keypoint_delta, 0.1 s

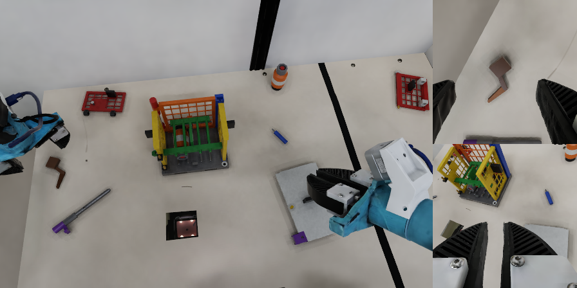R 173 482 155, -56 62 55, 81 30 50, 15. L -385 607 252, -13 99 10, 78 3 62, 79. Camera 686, 0 91 42, 100 0 0

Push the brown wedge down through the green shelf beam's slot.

R500500498495493502502498505 L500500500504500503496500497
